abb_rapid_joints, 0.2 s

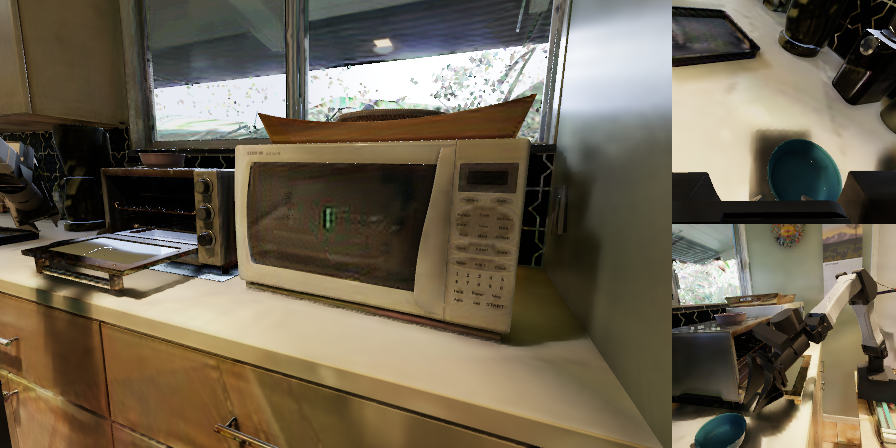R joints 58 118 82 9 -1 -18, 317 482 101, 46 77 -45, 89 -37 26, 37. Camera -43 -606 260, 86 49 -17, 50 -87 1
MoveAbsJ [57.7,117.7,82.1,9.2,-1.4,-18.0], vmax, fine, tool0;
g_MoveTo 36.7;

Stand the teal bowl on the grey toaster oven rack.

MoveAbsJ [58.3,119.2,84.7,9.2,-0.4,-17.1], vmax, fine, tool0;
g_MoveTo 36.2;
